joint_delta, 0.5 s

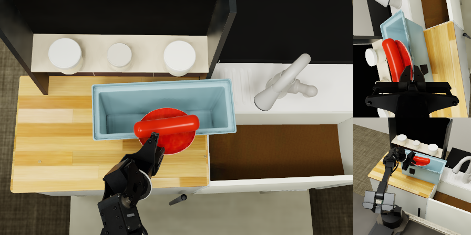R joints 18 -30 36 -34 62 -43, 244 -3 194, 55 -29 -78, -77 18 -61, 5. Camera 147 9 850, 23 -7 -97, -2 -100 7

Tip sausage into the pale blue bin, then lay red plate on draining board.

R460651302588703338495
